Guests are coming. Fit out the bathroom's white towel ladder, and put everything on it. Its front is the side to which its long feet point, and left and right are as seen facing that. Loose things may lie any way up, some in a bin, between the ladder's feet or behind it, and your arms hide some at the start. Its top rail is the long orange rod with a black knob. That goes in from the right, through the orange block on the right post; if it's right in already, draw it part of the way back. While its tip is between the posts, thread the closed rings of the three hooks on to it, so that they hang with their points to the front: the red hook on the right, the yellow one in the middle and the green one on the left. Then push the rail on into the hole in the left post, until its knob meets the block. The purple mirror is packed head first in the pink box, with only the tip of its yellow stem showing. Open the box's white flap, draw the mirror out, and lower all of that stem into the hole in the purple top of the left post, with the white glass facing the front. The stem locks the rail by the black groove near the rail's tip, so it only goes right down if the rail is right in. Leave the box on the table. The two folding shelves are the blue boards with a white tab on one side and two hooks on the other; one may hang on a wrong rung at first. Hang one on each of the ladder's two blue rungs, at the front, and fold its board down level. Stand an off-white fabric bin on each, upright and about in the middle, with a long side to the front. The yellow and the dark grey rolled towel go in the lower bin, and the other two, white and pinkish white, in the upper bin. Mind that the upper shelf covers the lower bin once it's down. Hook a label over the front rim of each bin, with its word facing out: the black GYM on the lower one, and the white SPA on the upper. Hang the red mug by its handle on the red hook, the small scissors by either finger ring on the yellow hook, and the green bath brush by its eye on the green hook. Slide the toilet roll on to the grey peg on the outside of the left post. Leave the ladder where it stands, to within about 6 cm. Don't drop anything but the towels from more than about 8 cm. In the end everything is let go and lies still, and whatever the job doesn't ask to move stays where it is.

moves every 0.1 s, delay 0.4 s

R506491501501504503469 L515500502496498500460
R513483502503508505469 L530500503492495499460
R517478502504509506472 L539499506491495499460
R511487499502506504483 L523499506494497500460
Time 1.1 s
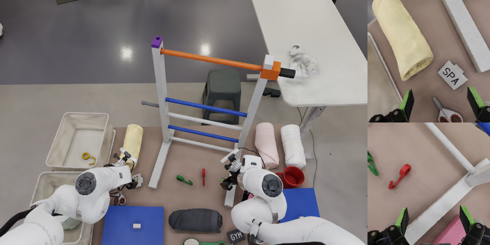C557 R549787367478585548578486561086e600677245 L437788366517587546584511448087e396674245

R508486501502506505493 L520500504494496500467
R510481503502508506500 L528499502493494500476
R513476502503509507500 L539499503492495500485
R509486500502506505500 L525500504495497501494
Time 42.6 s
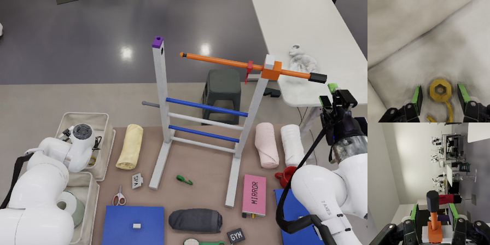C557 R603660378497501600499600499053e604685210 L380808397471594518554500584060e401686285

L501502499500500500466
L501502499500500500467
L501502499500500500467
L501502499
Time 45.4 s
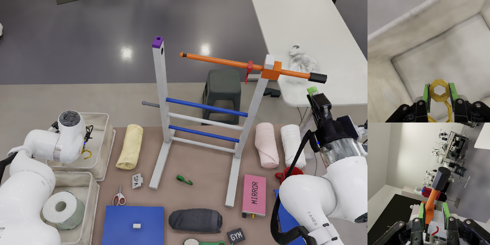C557 R590659375489499599534594504032e606686209 L380788395476596516546497589034e397680274

R491500497501498493500 L506475489499495496490
R491500497501498493500 L510484490499495496490
R488500496502498490500 L517484490499493495490
R484499495502497488500 L522471485498492493490
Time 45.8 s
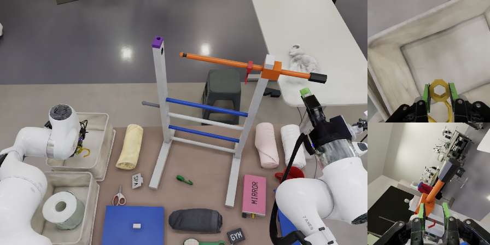C557 R584659374485499599549587508032e607687208 L383775390482598512535495594034e395678267

R491500497501498493500 L511479488499495496490
R492500497501498493500 L513485490499496496490
R488500496502498490500 L520485489499494495490
R484500495502497489500 L526475484498492493490
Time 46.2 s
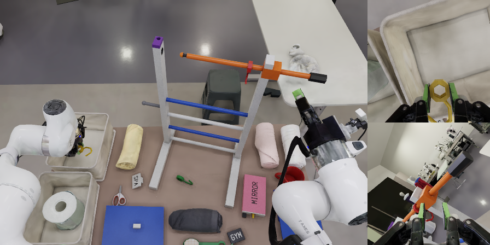C557 R580658373482499598560579512032e608687208 L389766385489599509525494597034e394676262

R491500497501498493500 L514482489499495496490
R492500497501498493500 L514486491499496496490
R488500496502498489500 L520484489499494495490
R484500495502497488500 L527476484498493493490
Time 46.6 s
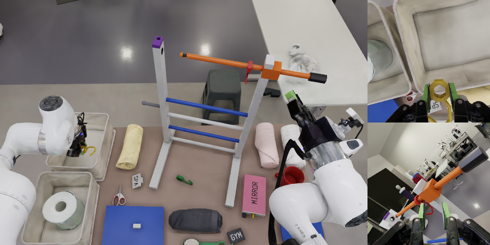C557 R575658372479500598570570515032e608687207 L396759380496600507516494599034e393675257

R491500497501498493500 L515483489499496496490
R492500497501498493500 L514487491499496496490
R488500496502498490500 L520484489498494495490
R484500495502497489500 L527476484498493494490
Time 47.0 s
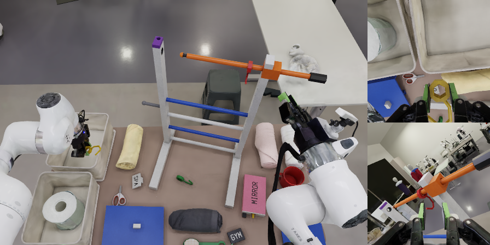C557 R570658371476500597578559519032e609687207 L404751376502600505507495600034e392675253

R491500496501498493500 L515483489499496496490
R492500497501498493500 L514487490499496496490
R489501496502498489500 L519484488498494494490
R484501495503497488500 L526476484498493494490
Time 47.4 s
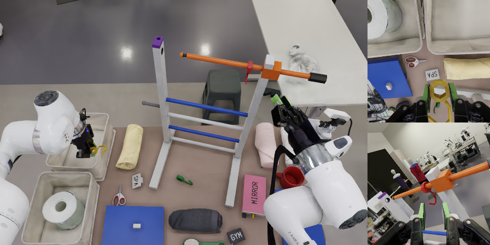C557 R565659369473501596585547523032e609688207 L412745371509600503498497600034e391675250

R491500497502498494500 L515483489498496496490
R492500497501498494500 L514487490498496496490
R489501496502498490500 L519483489498494495490
R484501495503497488500 L526475484498494494490
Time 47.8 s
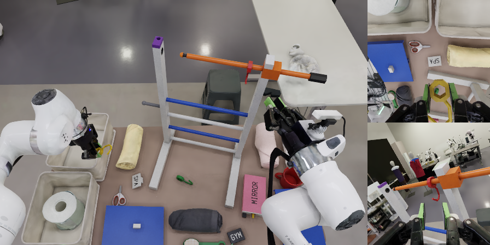C557 R560659368470503595590534527032e609688207 L420738366516599502490499599034e391674246

R491500497502498493500 L515483489499496496490
R491501497501498493500 L513487491498496496490
R488502496502498490500 L519483488498495495490
R484501495503497488500 L526475483498494494490
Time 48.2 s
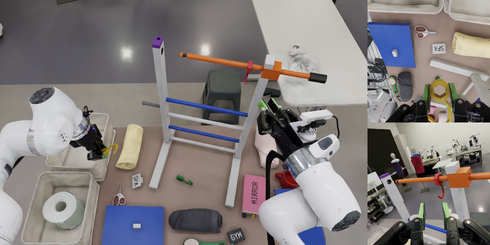C557 R555659367468504595593521531032e610688207 L428731362523597501482503598034e390674244

R492501497502499493500 L514483488498496496490
R492501497501499494500 L513486490498496496490
R488501496502498490500 L519482490497495495490
R485501495503497488500 L525475484498494494490
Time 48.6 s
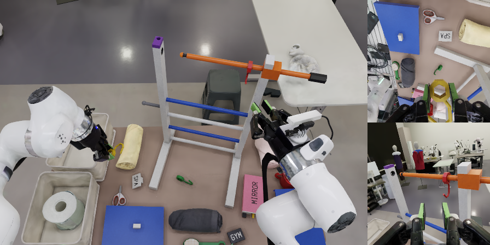C557 R551660365465506594594507534032e610688207 L437724357529596501475507597034e390674241

R492500497502498493500 L513484489498496496490
R491501497502498493500 L513486490498496496490
R488502497503497490500 L519482488497495495490
R484502496503497489500 L525474484498494494490
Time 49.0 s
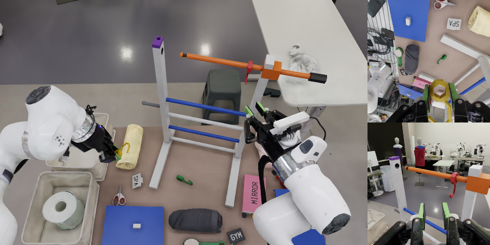C557 R546661363464507593593493537032e610688207 L444716353536593500469512594034e389675239

R491501498502498493500 L513484488499496496490
R491500497502499493500 L512486490498497496490
R488502496503498490500 L519482488497495495490
R485502495503497488500 L525474484497494494490
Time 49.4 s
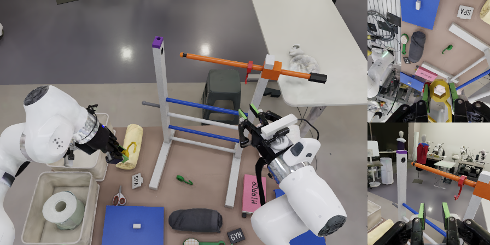C557 R542661362462509592590482539032e610688207 L451710349541591500464517592034e389675237

R492501498502498493500 L514483489498496497490
R488501497502498491500 L502495497
R482504494504497485500 L498501501
R477504492505496482500
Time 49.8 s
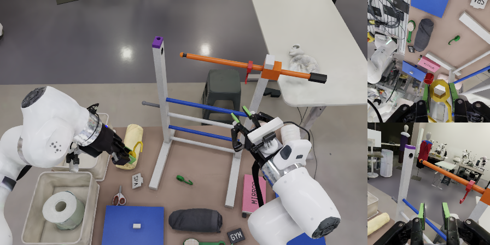C557 R537663360460511591585466541032e610688207 L460701343548588500458523588034e388675234

R479504493506495482500 L499498499
R479505493505495483500
R478505492505496483500
R478504492506496483500
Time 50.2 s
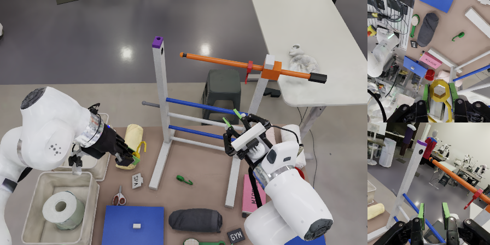C557 R531664358459514590575449542032e610687208 L462699342550587500456525586034e388675233

R479505493506496483500
R480506494506496483500
R479505492506496483500
R479505491506496483500
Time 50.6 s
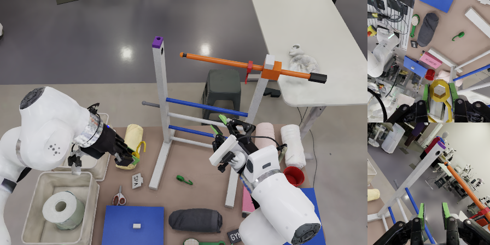C557 R522666354457517588555428541032e610687209 L462699341550587500456525586034e388675233

R479506492506495483500
R479507492506495483500
R479507492506496483500
R479507492507496483500
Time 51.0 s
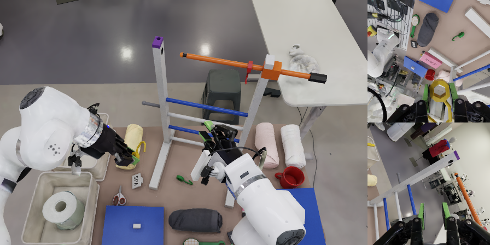C557 R514668352456520588535414537032e608686210 L462699341550587500456525586034e388675233

R479506492507496483500
R480507493507496484500
R479507492507496484500
R479508491507495483500
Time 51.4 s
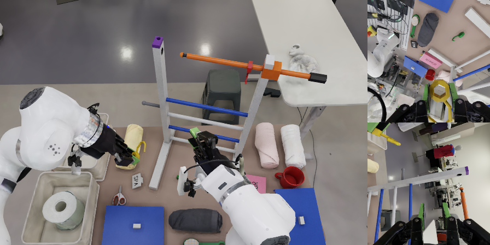C557 R504672347456523587505404528032e607685211 L462699341550587500456525586034e388675233

R480508492507495483500
R480507492508496484500
R479508491508496484500
R479509491508496483500
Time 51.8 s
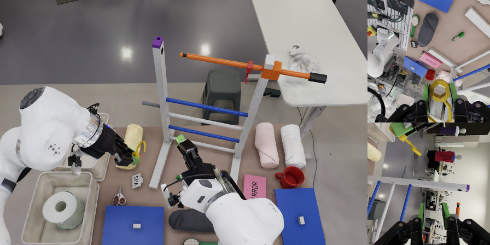C557 R496676344456525586479404517032e605684213 L462699341550587500456525586034e388675233

R480508492508495483500
R481508493507496485500
R484507494506497488500
R487505495505498491500
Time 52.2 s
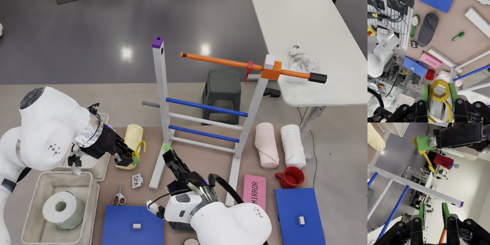C557 R487679340456526586455411503032e602684214 L462699341550587500456525586034e388675233

R493502497503498495500
R494502498502498496500
R493502497503498495500
R491504496503498495500
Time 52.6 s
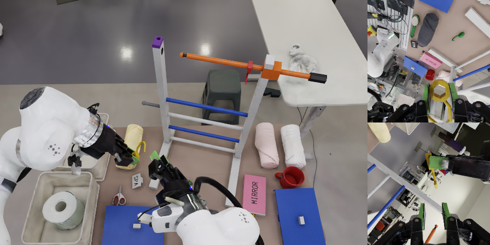C557 R480683336457526586437422492032e600683216 L462699341550587500456525586034e388675233

R493503497502499495500
R493502498502499495500
R493502498502499495500
R494502498502499496500
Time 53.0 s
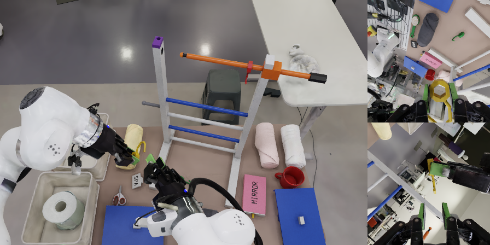C557 R477684335456525586432428487032e599683216 L462699341550587500456525586034e388675233

R497500499
hold
hold
hold
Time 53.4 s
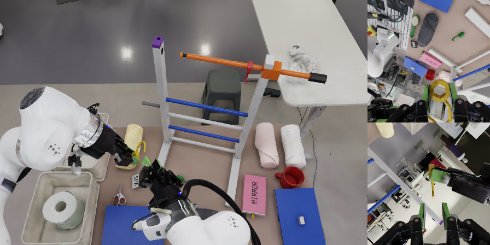C557 R475685334457526587427433484032e598682217 L462699341550587500456525586034e388675233

R494504512
R490507522
R490505520
R492502514
R493502510
R493505513
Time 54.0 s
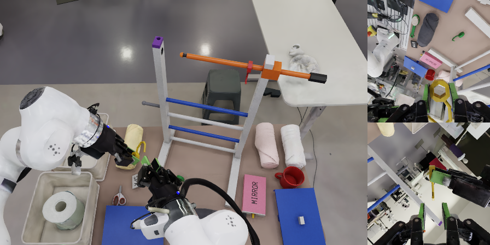C557 R474687337458526587426434484032e597682218 L462699341550587500456525586034e388675233

R494503512
R495501507
R495501506
R497501504
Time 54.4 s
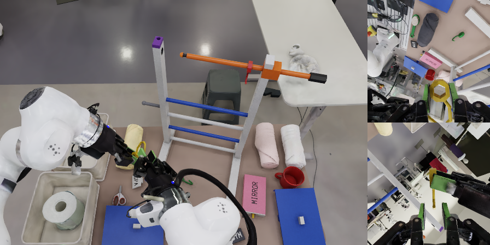C557 R470688344457526587427434484032e592680224 L462699341550587500456525586034e388675233

R497501504
R496501504
R496502506
R496502507
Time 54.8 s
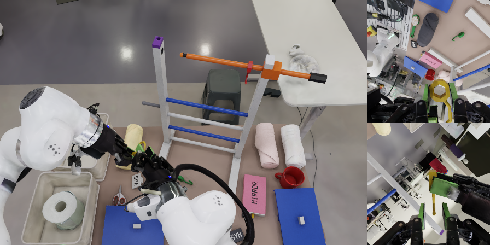C557 R469689347457526587427434484032e590680227 L462699341550587500456525586034e388675233

R497501503
hold
hold
R500500499500499501468
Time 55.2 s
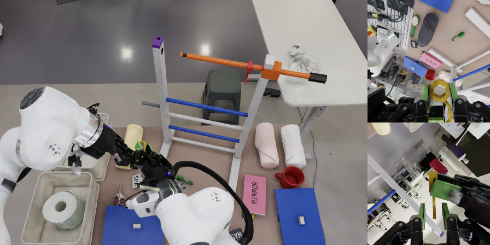C557 R468690349457526587427434484032e588679229 L462699341550587500456525586034e388675233

R500500499500499501468
R501500500500500500471
R501500500500500500481
R500500499500500500491
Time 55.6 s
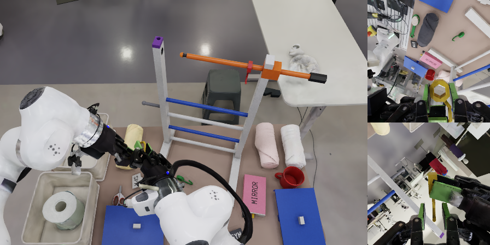C557 R467690350457526586427434483030e588679230 L462699341550587500456525586034e388675233

R500500499500500500494
R500500499500500500494
R500500499500500500494
hold
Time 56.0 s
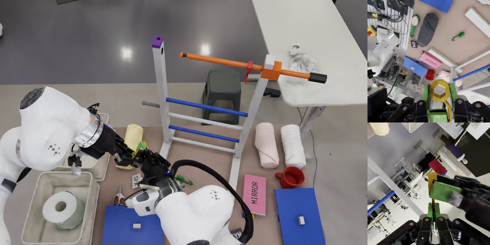C557 R467690350457526586427434483005e588679230 L462699341550587500456525586034e388675233

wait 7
L500500501500500500521
L500500501500500500521
L500500501501500500521
L500500499500501500514
R501500503 L501500498500501500505
R500500502
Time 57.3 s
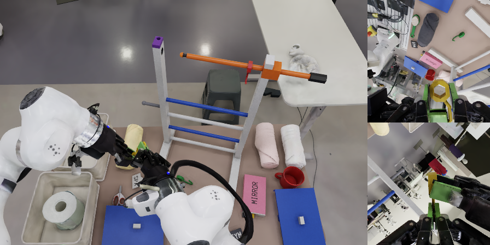C557 R467690349456526586427434483005e588679230 L462699341550587500456525586037e388675233

hold
hold
hold
hold
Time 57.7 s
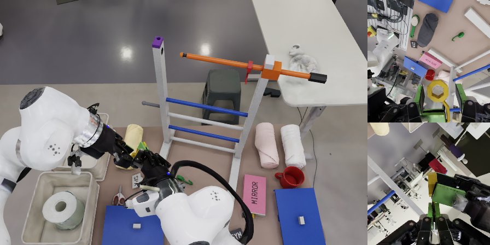C557 R467690349457526586427434483005e588679229 L462699341550587500456525587055e388675233

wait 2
L492487500
L485474500
L479467500
L487481501
L483490503
L473491503
L468489503
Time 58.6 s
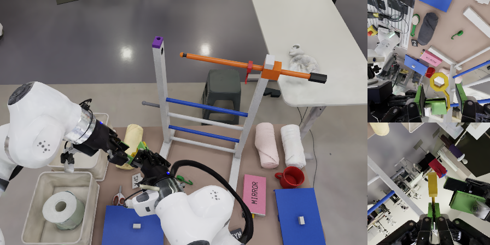C557 R467690350457526586427434483005e588679230 L458691341550586501457524587055e388675234

L469498502
L470507504
L464510504
L477506500
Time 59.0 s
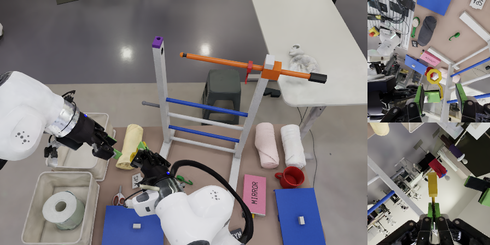C557 R467690350457526586427434483005e588679230 L449686342550586501457525587055e388675235

R505496499499502503494 L479506499
R510493497498503507494 L473508501
R514491495497504507494 L462510502
R510496495498502504494 L475506499
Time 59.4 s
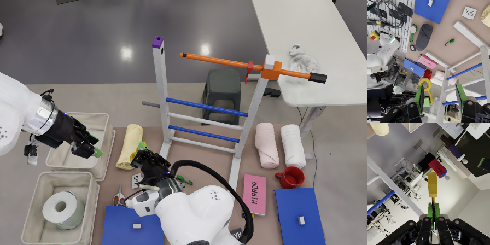C557 R467690350457526586427434483005e588679229 L436687343550586500457525587055e386675235

R509496507497505508494 L493502499
R512493519495508514494
R512490523495509516494
R510491520495508517494
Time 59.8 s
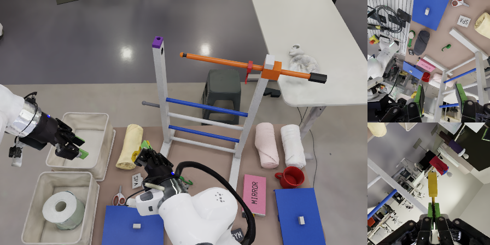C557 R470687349458524587432427488005e589680227 L424690344550586500457525587055e385676234

R510493520495508517494
R510492521496508516494
R509493521496508516494
R509494522496508516494
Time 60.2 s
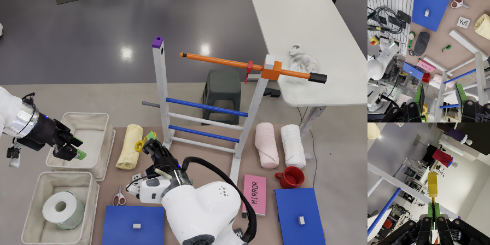C557 R475684356462523590448414500005e587680227 L424690343550587500457525587055e385676233

R510494522497508517494
R510493521497508517494
R509495521498508516494
R509495520498509516494
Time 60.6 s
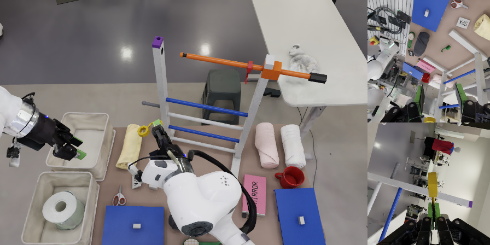C557 R480681365468520593472405511005e583680229 L424690344550587500457525587055e385676233

R509496521498509517494
R508495521499508517494
R509496522500508517494
R509497521500509517494
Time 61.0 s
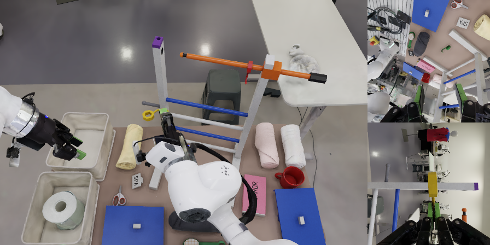C557 R484679375475517595499402518005e578681232 L424690344550587500457525587055e385676233

R508498519500509517494e490502511
R508498519500509517494e491502511
R508498520501508516494
R508498521501508516494
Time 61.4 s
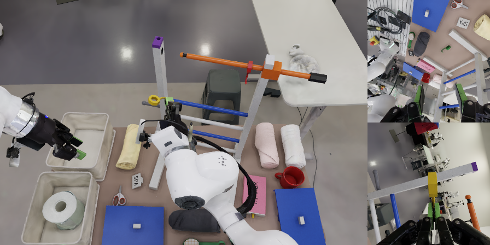C557 R488677384483514597527406518005e573682236 L424690344550587500457525587055e385676233

R507499518501508517494
R506499517502508517494
R506500517502508517494
R505501516502508517494
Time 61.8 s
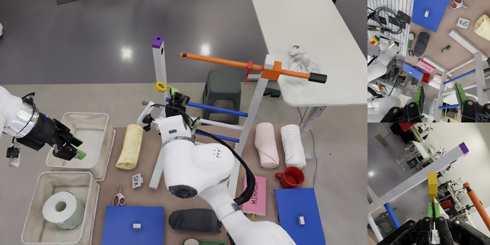C557 R492676393492511599553416514005e568683241 L424690344550587500457525587055e385676233

R503500514503508517494
R502500513504508517494
R497502514504507517494
R493501514504507517494
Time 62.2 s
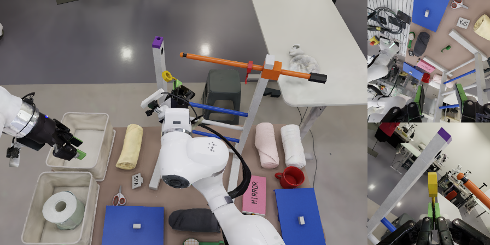C557 R495676400500508600574433505005e561686244 L424690344550587500457525587055e385676233

R490498516504507517494
R489498516504507517494
R493498510503504509494
R497497509503503508494e487513510
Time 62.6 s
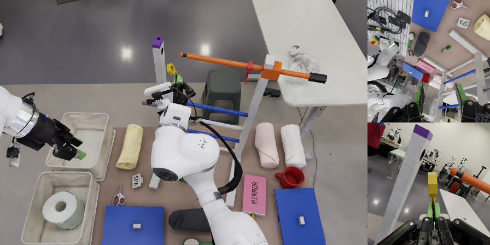C557 R495676406509504599589455494005e553691248 L424690344550587500457525587055e385676233

R498496509503504512494
R497495511503504510494
R497498509502503508494
R500496506502502507494
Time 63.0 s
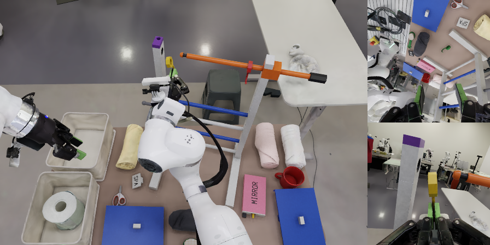C557 R492675412516502599596475485005e546697254 L424690344550587500457525587055e385676233

R500496505502503506494
R498498506502503505494
R498498506501503505494
R500498505501502505494
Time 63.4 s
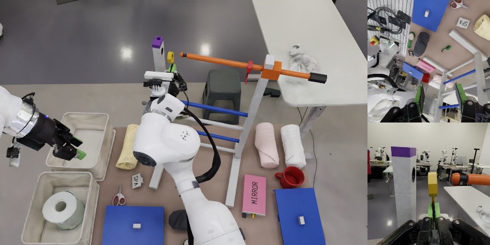C557 R491673416520500598597490480005e543701259 L424690344550587500457525587055e385676233

R500499502
hold
R499502499
hold
